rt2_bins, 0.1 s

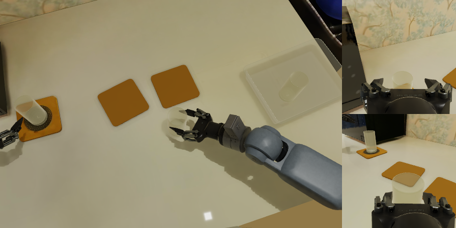R 465 -4 90, 57 68 -47, 77 -64 0, 62. L 539 488 181, 83 -30 -47, -34 -94 0, 89. Camera 128 82 976, 38 -8 -92, -20 -98 0

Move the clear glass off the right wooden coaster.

0 128 128 127 128 128 128 123 128 128 128 128 128 128 32
